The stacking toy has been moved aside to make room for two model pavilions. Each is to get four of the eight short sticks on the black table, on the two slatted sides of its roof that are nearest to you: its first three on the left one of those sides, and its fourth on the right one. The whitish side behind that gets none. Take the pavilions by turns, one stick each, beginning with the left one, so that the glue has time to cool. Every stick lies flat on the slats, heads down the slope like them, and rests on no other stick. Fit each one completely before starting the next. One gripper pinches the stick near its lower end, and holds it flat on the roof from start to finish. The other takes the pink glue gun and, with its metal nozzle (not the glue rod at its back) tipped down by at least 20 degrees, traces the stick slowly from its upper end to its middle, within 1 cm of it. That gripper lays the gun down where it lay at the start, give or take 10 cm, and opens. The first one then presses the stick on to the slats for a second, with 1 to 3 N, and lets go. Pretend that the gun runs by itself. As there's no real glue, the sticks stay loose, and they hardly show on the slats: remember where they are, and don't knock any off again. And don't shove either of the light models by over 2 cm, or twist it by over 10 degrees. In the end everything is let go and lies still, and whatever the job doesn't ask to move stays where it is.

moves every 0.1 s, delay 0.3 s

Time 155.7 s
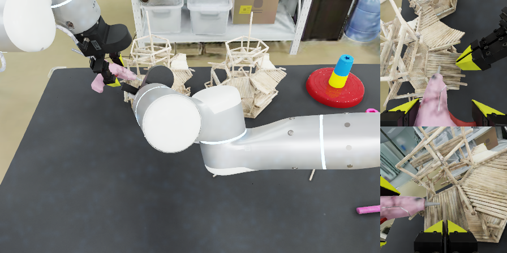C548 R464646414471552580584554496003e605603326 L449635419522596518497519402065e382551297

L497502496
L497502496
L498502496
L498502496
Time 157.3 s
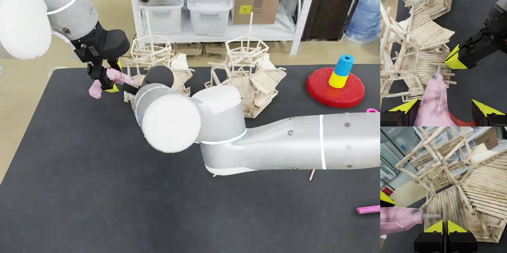C548 R464646414471552580584554496003e605603326 L449635414522596518498519402065e380549294

L498501499
L495495505
L491489509
L484485501502494497490
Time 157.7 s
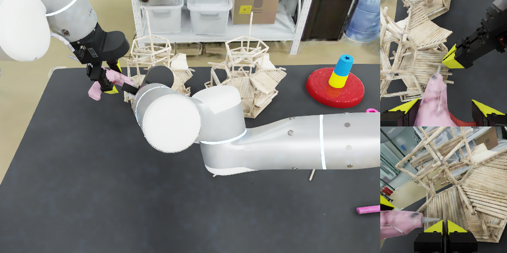C548 R464646414471552580584554496003e605603326 L449636413522596518497519402065e380548293

L481484489503489494490
L482495477502486492490
L486507473501484491490
L492517471500484491490
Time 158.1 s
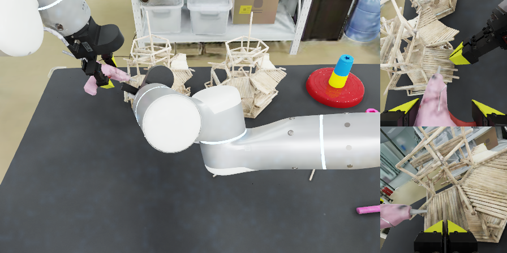C548 R464646414471552580584554496003e605603326 L445631415523595521503521402065e378547291

L496521471501484491490
L497520472501484491490
L498521471500484491490
L498520473501484491490
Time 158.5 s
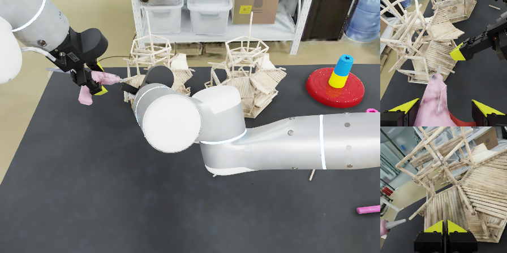C548 R464646414471552580584554496003e605603326 L441632408529590532530523407065e371544281

L498521473501485492490
L497522472500485492490
L497521473500484491490
L497520474501484491490
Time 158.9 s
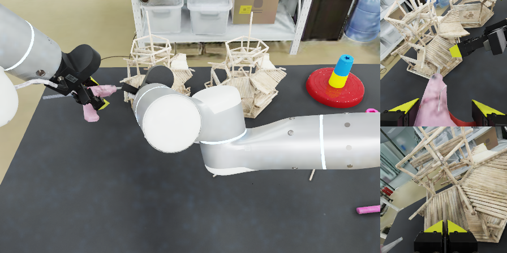C548 R464646414471552580584554496003e605603326 L440637400532585543554520419065e367543275

L497521474501484492490
L500526476501484492490
L503530479501485492490
L507540485500488494490
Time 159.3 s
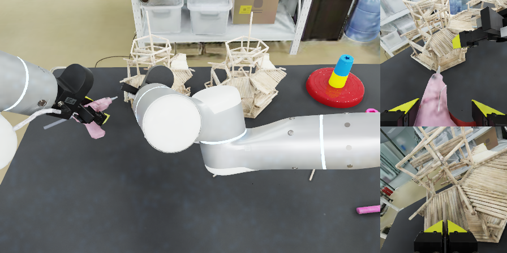C548 R464646414471552580584554496003e605603326 L439643392532578553575514435065e366542274

L509543492499490496490
L509540496499493498490
L506529498500496500490
L504524498499497500490
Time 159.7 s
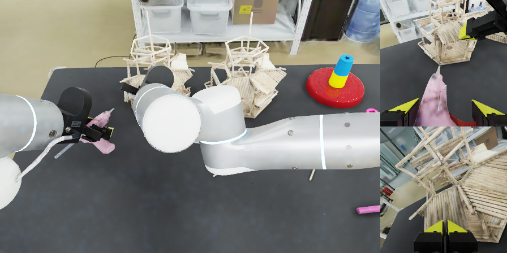C548 R464646414471552580584554496003e605603326 L441652386529572563589504454065e373541280

L503520500500497500490
L504518501500497500490
L504518500
L504514500499499500490
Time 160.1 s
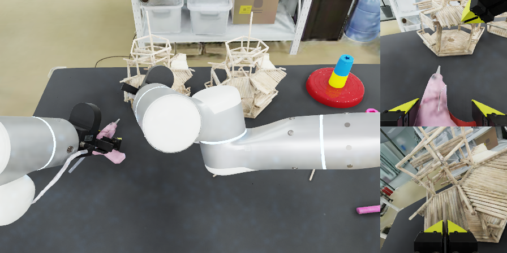C548 R464646414471552580584554496003e605603326 L444661386527571565592501461065e386542291

L502510501500498499490
L502507501
L501508499
L501506500
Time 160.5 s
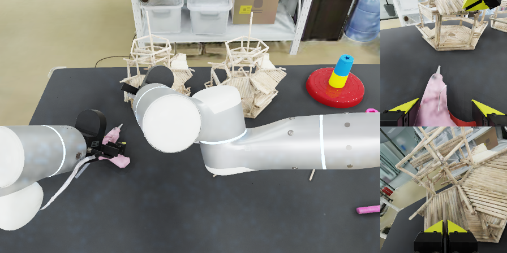C548 R464646414471552580584554496003e605603326 L445666386525571566593500464065e393544297

L500506501
L500506501500499500490
L499504501500499500521e508501504
L499503500500499500521
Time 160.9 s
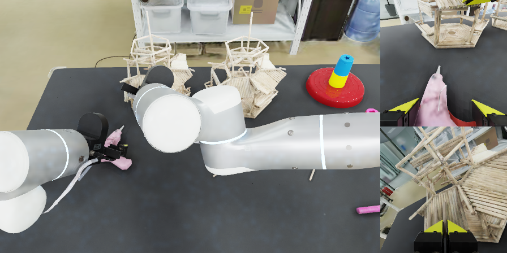C548 R464646414471552580584554496003e605603326 L446668386525571566593500464065e396545299

L499501501500500501518
hold
hold
hold
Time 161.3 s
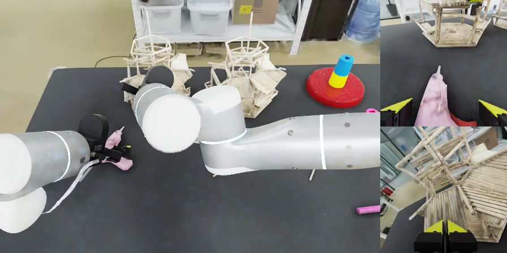C548 R464646414471552580584554496003e605603326 L446670386525571566594500465083e398545300

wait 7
R500501500499499500500
R500501500499498500500
R501500500498498500500
R501500501496498500500
R501500501496498501500
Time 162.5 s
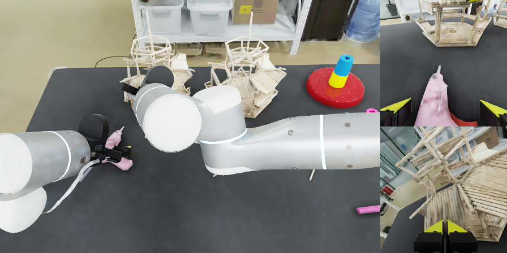C548 R464646414470552580584554496003e605603326 L446670386524571566594500465085e398545300

R501499501496498501500
R501500501496498500500
R501499501496498500500
R501499501497498500500
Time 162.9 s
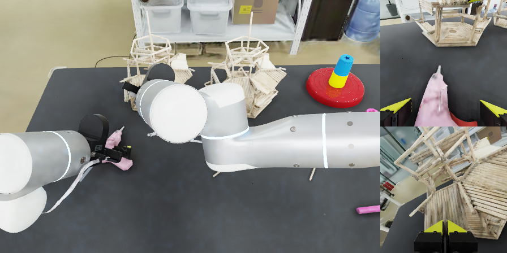C548 R464646414467556576584554497003e606603326 L446670386524571566594500465085e398545300

R501499501497498501500
R501499500496498501500
R501499501496498500500
R500499501497498500500
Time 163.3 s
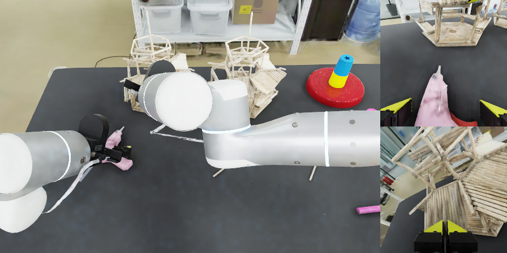C548 R464647414464560572584554497003e606603326 L446670386524571566594500465085e398545300

R500499501497498500500
R500499500496498500500
R500499500496498501500
R500499500496498501500
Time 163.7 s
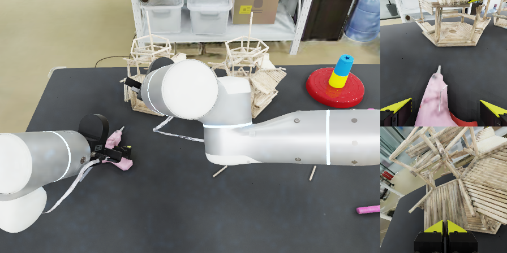C548 R464647414462563568584554497003e607603326 L446670386524571566594500465085e398545300

R500499500496498500500
R500499500497498500500
R499499500497498500500
hold
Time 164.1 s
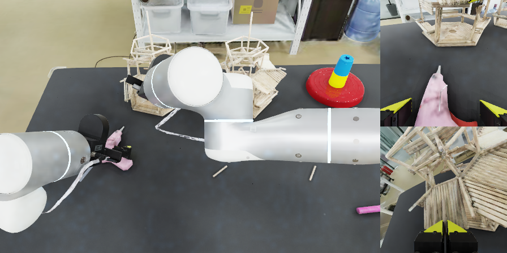C548 R464647414460567563584554497003e607603326 L446670386524571566594500465085e398545300

hold
hold
hold
hold
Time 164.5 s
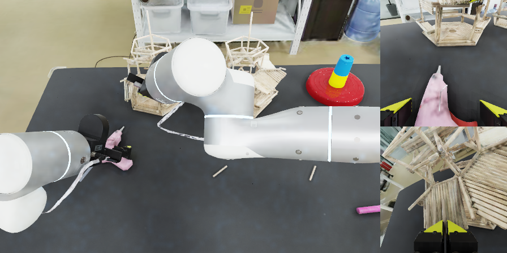C548 R464647414458569560584554496003e607603326 L446670386524571566594500465085e398545300

hold
R499499499500500501514
R498499499500500501507
R499499499
R499499500
R502495496
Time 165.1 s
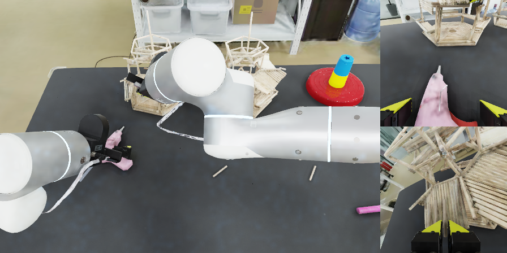C548 R464646414458568560584554497009e607603326 L446670386524571566594500465085e398545300

R505491491
R506491478500500500500
R506490467500501499500
R502492474
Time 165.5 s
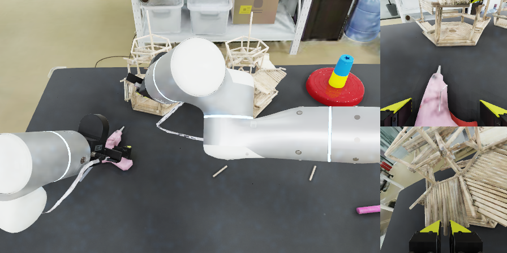C548 R464646413459569559584554496010e607603326 L446670386524571566594500465085e398545300

R509496475500503497514
R520502476500509494514
R516500476500507494508
R516501475500507493500
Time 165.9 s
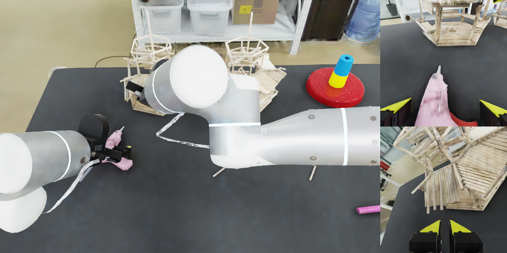C548 R467646404462570560585552493013e612599325 L446670386524571566594500465085e398545300

R523503475499511491500
R515501480500507493500
R512499479500506494500
R521504478499511492500
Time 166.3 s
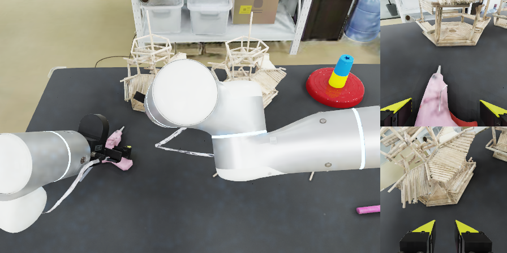C548 R477649396479575563588543478023e614593324 L446670386524571566594500465085e398545300

R515501482500507494500
R511499480501506494500
R522504479500511491500
R514502482500507493500
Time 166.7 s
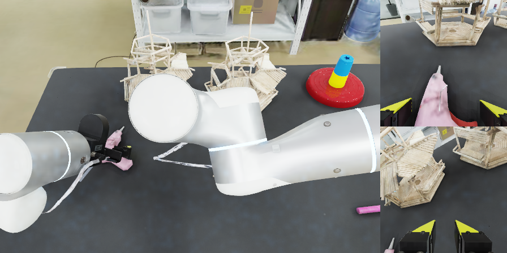C548 R485652389496577563588533465023e613587323 L446670386524571566594500465085e398545300

R511500480500506494500
R521504479499511492500
R513501483499507494500
R511500482500506494500
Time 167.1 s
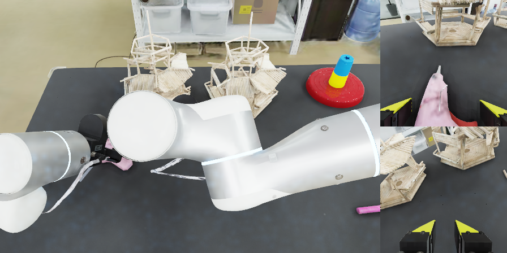C548 R493655382512578562585524454023e610582323 L446670386524571566594500465085e398545300

R520505478499511492500
R512503483499507494500
R510502483500506494500
R517504481500510493500
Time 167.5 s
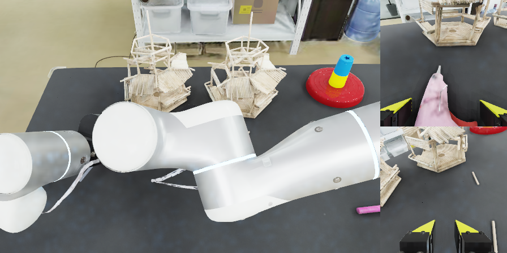C548 R502657375530577557579514441023e606578322 L446670386524571566594500465085e398545300

R512504483499507494500
R506506487500504496500
R507508491500505497500e491496499
R507509492500504497500e491497499
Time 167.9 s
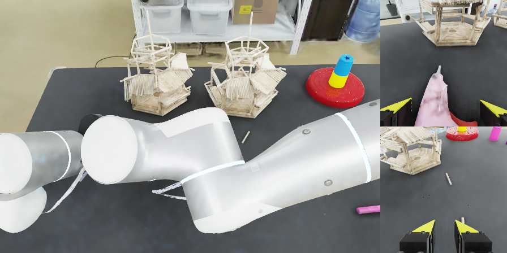C548 R510660368544574551572505431023e601576322 L446670386524571566594500465085e398545300

R505506495500503497500
R503505496500502498500
R501502498
R500502499
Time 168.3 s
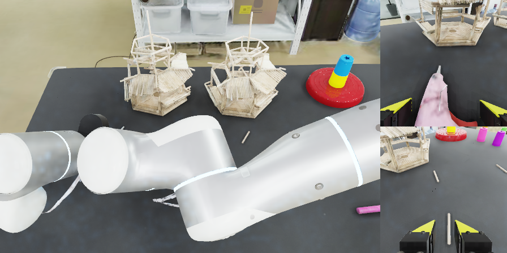C548 R513663364551572547567501426023e598576322 L446670386524571566594500465085e398545300

R500504499
R500506499
R499507499
R500507499500501500500
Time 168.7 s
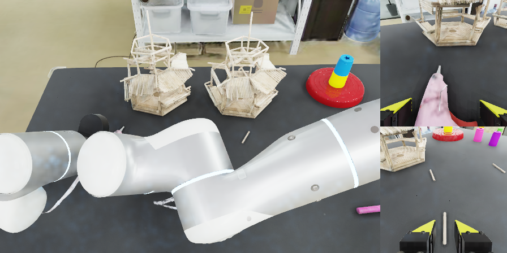C548 R514665363553571547566500425023e597576322 L446670386524571566594500465085e398545300

R499504499
hold
hold
hold
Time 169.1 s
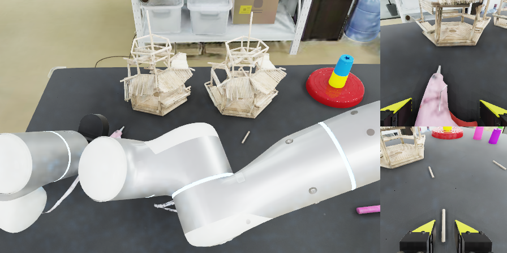C548 R514668363553571546566500425023e596577322 L446670386524571566594500465085e398545300

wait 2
R499502501500500500495
R498504501500500500495
R497506500500500500495
R498505499500500500495
R499504499
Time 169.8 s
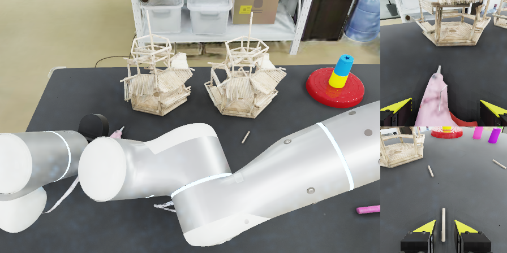C548 R514668363553571546565500424020e596577323 L446670386524571566594500465085e398545300

R499504500
R499504500
R499504500
R500503500500500500495
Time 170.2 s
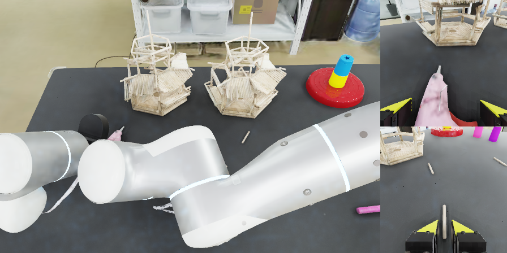C548 R513670363554571546565500424015e595578323 L446670386524571566594500465085e398545300

R500502500500500500495
R500501500500500500495
R500501500500500500495
R500501500500500500495
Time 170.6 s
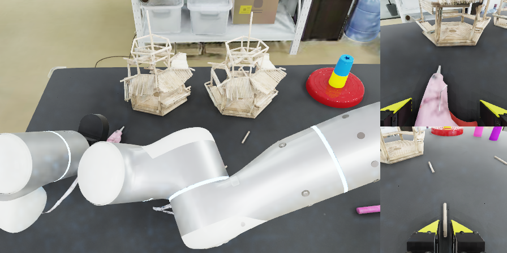C548 R513671363554571546565500424012e595579323 L446670386524571566594500465085e398545300

R500501500500500500495
hold
hold
hold
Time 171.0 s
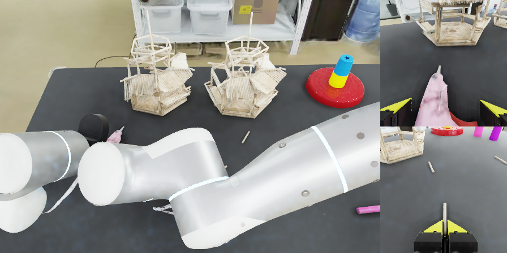C548 R513671363554571546565500424003e595578323 L446670386524571566594500465085e398545300

R500500500500500500508
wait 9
R502493502
R503485505500499501500
R508474514503494504500
R512466522505489507500
R520470524506487508500
R524476525506486509500
R526482524506486508500
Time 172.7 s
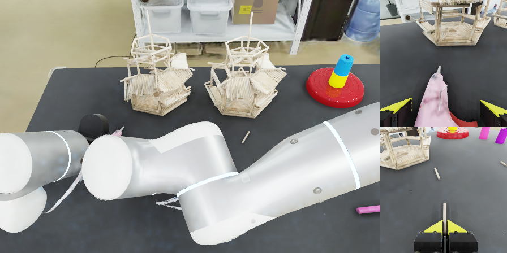C548 R513665367548571551570504429003e601577322 L446670386524571566594500465085e398545300

R529485525506487508500
R529487525505487508500
R531487526505487508500
R531486528506487508500
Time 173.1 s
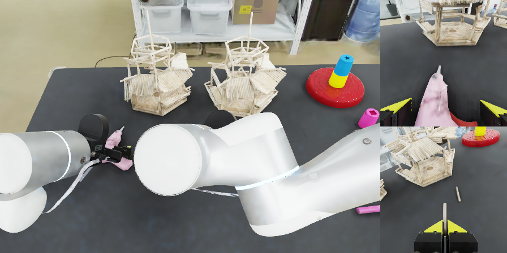C548 R517655377524571566583520448003e624575317 L446670386524571566594500465085e398545300

R532487529506488508500
R532487530505488508500
R532486531505488509500
R532487535506489509500
